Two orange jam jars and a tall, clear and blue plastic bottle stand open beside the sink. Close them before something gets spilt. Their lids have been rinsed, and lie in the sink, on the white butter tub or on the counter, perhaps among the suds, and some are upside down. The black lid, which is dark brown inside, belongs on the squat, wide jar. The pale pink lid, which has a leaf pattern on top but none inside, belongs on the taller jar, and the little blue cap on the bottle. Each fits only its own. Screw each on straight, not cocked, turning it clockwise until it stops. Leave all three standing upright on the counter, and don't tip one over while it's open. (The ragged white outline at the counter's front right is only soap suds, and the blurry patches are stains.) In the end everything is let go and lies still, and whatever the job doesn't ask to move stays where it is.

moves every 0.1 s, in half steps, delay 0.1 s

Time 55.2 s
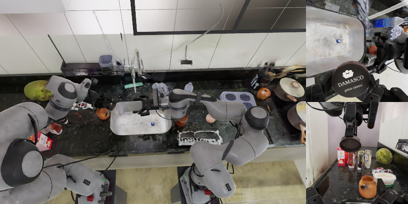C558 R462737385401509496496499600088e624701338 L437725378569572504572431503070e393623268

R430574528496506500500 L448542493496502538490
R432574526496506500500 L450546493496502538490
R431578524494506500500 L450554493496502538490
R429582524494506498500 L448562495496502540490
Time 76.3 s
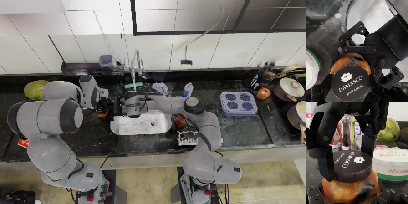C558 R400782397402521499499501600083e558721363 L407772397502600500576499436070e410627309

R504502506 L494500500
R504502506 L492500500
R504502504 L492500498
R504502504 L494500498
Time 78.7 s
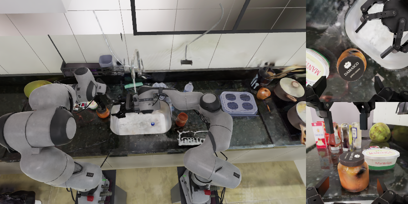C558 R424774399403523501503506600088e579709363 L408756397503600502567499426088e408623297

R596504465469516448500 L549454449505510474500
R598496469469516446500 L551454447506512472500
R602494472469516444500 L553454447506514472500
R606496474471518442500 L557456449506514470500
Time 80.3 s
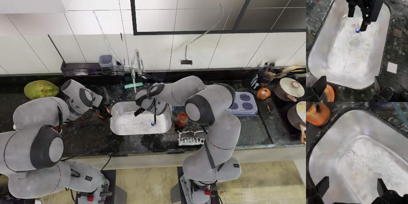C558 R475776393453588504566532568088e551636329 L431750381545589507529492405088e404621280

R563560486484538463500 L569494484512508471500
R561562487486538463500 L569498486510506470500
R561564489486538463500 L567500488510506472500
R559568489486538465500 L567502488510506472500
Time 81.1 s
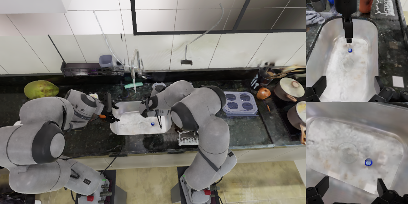C558 R496788393486599501595513528088e539637325 L445754377563577509513500401088e404621285

R520610509495518478500 L542490498501500480500
R509604513497512484500 L532486504499496484500
R501594512501506486500 L526482507499494488500
R499584512501502488500 L526478509499492488500
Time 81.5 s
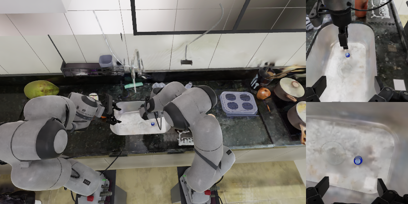C558 R501798393494600499599506516088e533642329 L447756376567574508510502400088e405622288

R497574510503500490500 L526478509497492488500
R496566508504500492500 L526478507497492488500
R494562508504498492500 L522482507498494492500
R494560508504498492500 L514486505498496494500
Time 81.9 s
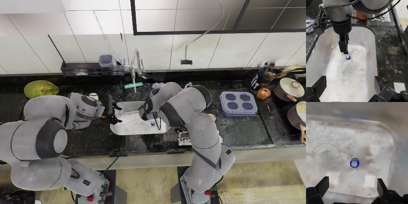C558 R502804394497600497599504512088e530646332 L449754377569572509511501401088e405622288

R494560508504498492500 L508490502
R496560506504498492500 L504494500
R496556504504496494500 L500496498
R494550502506496494500
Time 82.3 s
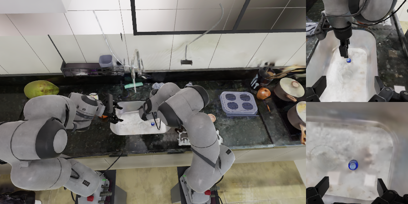C558 R502807395498600497599502510088e528648333 L451753377571570509512501401088e405622288

R494546502506496494500
R492542502506494494500
R492540502506494496500
R492540502506494496500 L500500496
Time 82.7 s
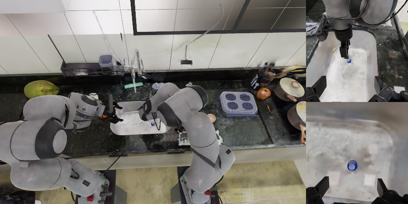C558 R502808395498600497599502510088e527649334 L451753378571570509513500401088e405622288

R494538500504494496500 L500502496
R496530498502496496500 L498502496
R498518500 L498502496
R500506502 L498502496
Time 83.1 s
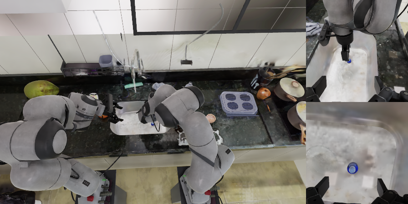C558 R501813395500600499599500512088e525652335 L451753378571570509513500401088e405622288

R502496504 L498502496
R502492502 L498502496
R502492500
R504492498
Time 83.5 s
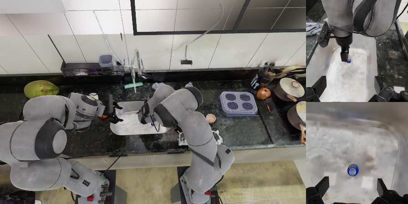C558 R501814396501600500599500513088e524653336 L451753377571570509513500401088e405622288

R504494496
R502494496
R502494494
R502494494
R502494494
R502496492
R502496492
R500498492
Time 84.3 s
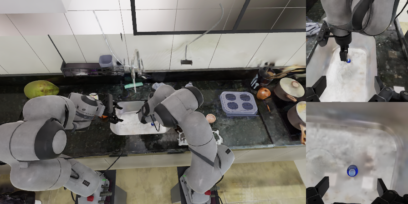C558 R501813396500600500599500512088e524653335 L451753377571570509513500401088e404622287

R500498494
R498500496
hold
hold
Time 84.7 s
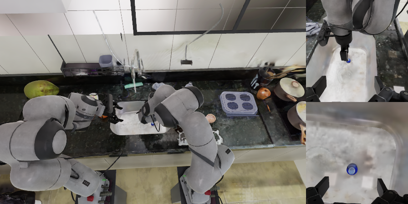C558 R502813396501600500599500512088e525653335 L451753377571570509512500401088e404622287

hold
hold
R494524500500500500465
R490542499500500500465
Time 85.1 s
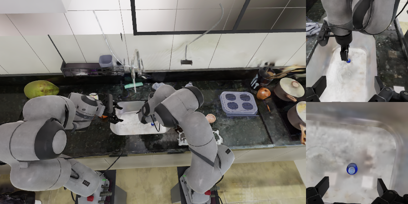C558 R502813395501600499599500512087e525653335 L451753377571570509512500401088e404622287

R488558499500500500468
R490558505502500500478
R489558513504500500488
R491556520
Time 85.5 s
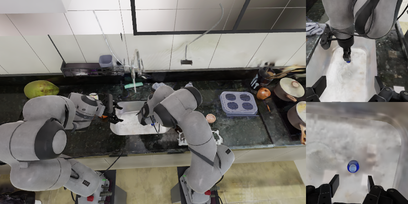C558 R501817393501600497599499513055e524655337 L451753377571570509513500401088e404622287

R491552522506502502500
R491548522506502502500
R493544522506502502500
R493540522506502502500
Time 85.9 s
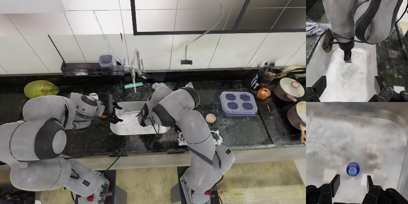C558 R501821393501600497599499513054e522658339 L450753377571570509513500401088e404622287

R493540522506502502500
R491540520506502502500
R493536520506502502500
R493532518506502502500
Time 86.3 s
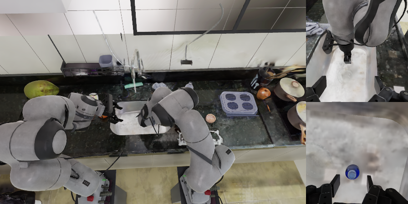C558 R501824393502600497599499513054e522661340 L450753377571570509513500401088e404622287

R493526518506502502500
R493524518506502502500
R493522518506502502500
R493520518506502502500
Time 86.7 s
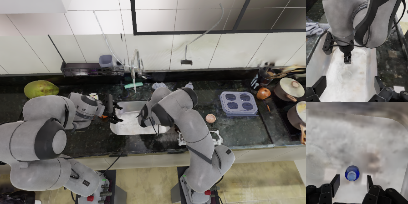C558 R501825393502600497599499513054e522662341 L451753377571570509513500401088e404622287

R495520514
R497516510
R498510506
R498502504
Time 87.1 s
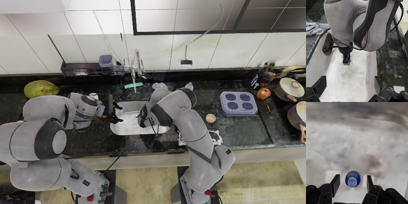C558 R500828395501600499599499511054e521664342 L451753377571570509513500401088e404622287

R498496502
R500494500
R500494498
R502494496
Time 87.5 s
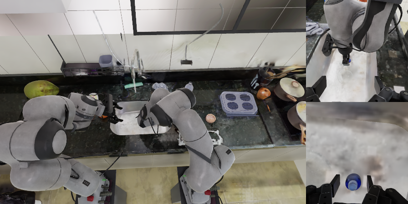C558 R499828396500600500599500512054e520665342 L450753377571570509513500401088e404622287

R502494496
R502494496
R502494496
R502494496
R502494496
R502494496500500500460
R502496496500500500460
R502496494500500500460
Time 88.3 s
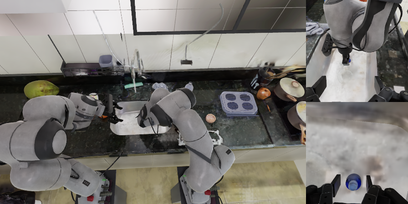C558 R499828396500600500599500512046e520665342 L450753377571570509513500401088e404622287

R502498496500500500460
R502498496500500500468
R500500498500500500471
R500500500500500500471
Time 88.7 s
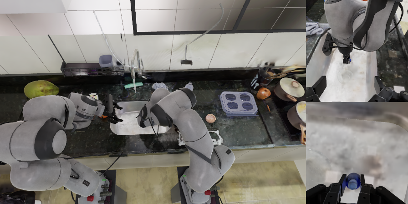C558 R500827395500600499599500512029e521664341 L450753377571570509513500401088e404622287

R498502500500500500471
R498502502
R498502502
R498502502
R498502502
R498502502
R498502502
R498502502
R498502502
R502472498
R504442496
R508414492
R513414489
R519406481
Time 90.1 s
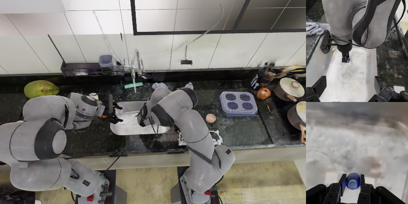C558 R499822396499600501599500512029e522660339 L450753377571570509513500401088e404622287

R523402477
R525396477
R523412477
R527410479496496498490
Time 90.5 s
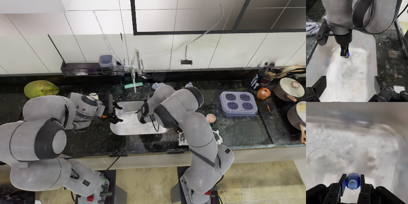C558 R500809396499600501599501512029e525651333 L450753377571570509513500401088e404622287

R533408484496492496490
R539402488496488496490
R537416490496490496490
R539414490498488496490
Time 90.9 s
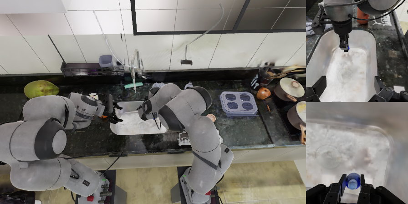C558 R502795396499600501599501516029e530641326 L450753377570570509513500401088e404622287

R542412492498484496490
R546406495498482496490
R540420494498484496490
R540416496498484498490 L530500508500496494500
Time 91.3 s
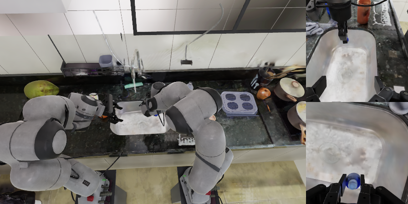C558 R506785397499600501598501522029e536635321 L450753377571570509513500401088e405622287

R542414496498482496490 L557500515503494486500
R546406501498480496490 L581500523505492480500
R542422500498484496490 L575506520505494482500
R546418501498484498490 L579510524503496482500
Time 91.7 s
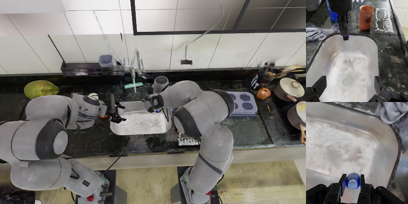C558 R509774398499600501595501530029e542630315 L457752378574566512516501401088e406622288

R552418503498484496490 L582508531505494480500
R558410505498482496490 L592504539505494476500
R552424505498484496490 L580504537505494480500
R555422511498484496490 L582506539505494478500
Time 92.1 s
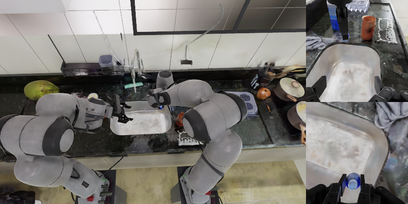C558 R514763399498600500593501538029e549626309 L468752380579559516520501402088e410622293

R561422515498482496490 L586504541507494476500
R569418522500480494490 L596504543507494474500
R561430521500484494490 L580506541507494480500
R567432524500484494490 L582506545507494480500
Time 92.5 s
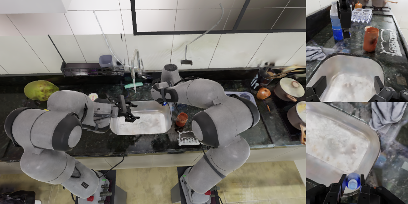C558 R520752400498600500589502546029e555624304 L479752382584550520523500403088e414624298

R573432526500482494490 L585504549507494480500
R580430531498478494490 L593502553507492476500
R573440528498482494490 L578504546507494480500
R576442530500482494490 L579508551507494482500
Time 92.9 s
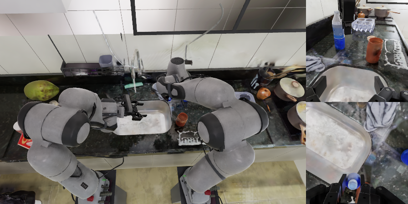C558 R527743403497600500584502554029e560623301 L490751386588542524526499404088e420626304

R580442533500482494490 L581506555509494480500
R588440535500480492490 L589502561509492478500
R576448530498484492490 L575504554509494482500
R580448533498484492490 L575506558509494484500
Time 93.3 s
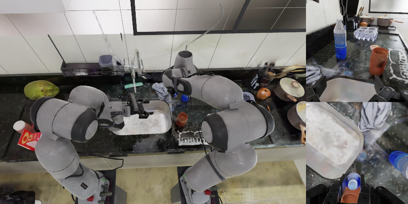C558 R536736407497600500578502562029e563622299 L500750391590533527529499404088e425629309

R584450535498482492490 L577504562509494482500
R594448539498482492490 L584500569509492480500
R584456535500486492490 L571504560509494484500
R588468541498490492490 L573506564509494484500e562546542
